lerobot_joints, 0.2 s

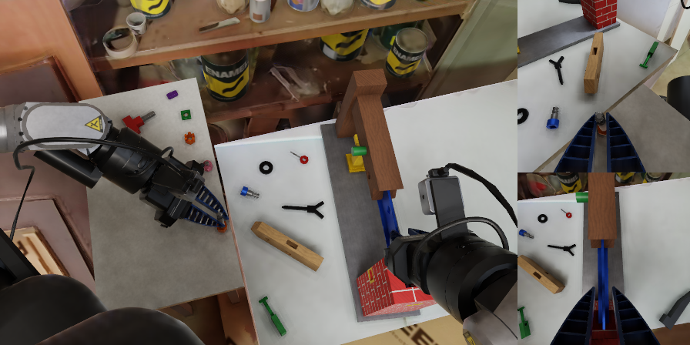R joints -92 -70 79 -116 95 -50 112, 423 -63 161, 34 41 -85, 76 -65 -1, 21. L joints 14 78 -15 -118 -56 -36 -3, 270 190 47, 26 -77 -58, -95 -32 -1, 11. Camera 152 -21 775, 29 28 -91, 69 -72 0
{"right_j1.pos": -91.9, "right_j2.pos": -70.1, "right_j3.pos": 78.8, "right_j4.pos": -115.8, "right_j5.pos": 95.3, "right_j6.pos": -50.1, "right_j7.pos": 112.3, "right_grip.pos": 21, "left_j1.pos": 13.7, "left_j2.pos": 78.3, "left_j3.pos": -14.7, "left_j4.pos": -118.0, "left_j5.pos": -55.7, "left_j6.pos": -36.4, "left_j7.pos": -2.8, "left_grip.pos": 11}

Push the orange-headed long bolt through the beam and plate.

{"right_j1.pos": -91.9, "right_j2.pos": -70.1, "right_j3.pos": 78.8, "right_j4.pos": -115.8, "right_j5.pos": 95.3, "right_j6.pos": -50.1, "right_j7.pos": 112.3, "right_grip.pos": 22, "left_j1.pos": 13.5, "left_j2.pos": 78.3, "left_j3.pos": -14.7, "left_j4.pos": -117.8, "left_j5.pos": -55.6, "left_j6.pos": -36.6, "left_j7.pos": -3.0, "left_grip.pos": 0}
